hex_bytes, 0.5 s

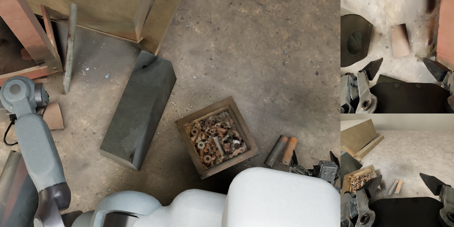R 393 1449 236, 2 57 82, 100 2 -4, 101. L -388 1556 370, -5 100 8, -6 -8 99, 101. Camera 1686, 0 97 23, 100 0 0

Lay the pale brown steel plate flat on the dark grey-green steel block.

80080080080080080000093D84594E8C57A1685000
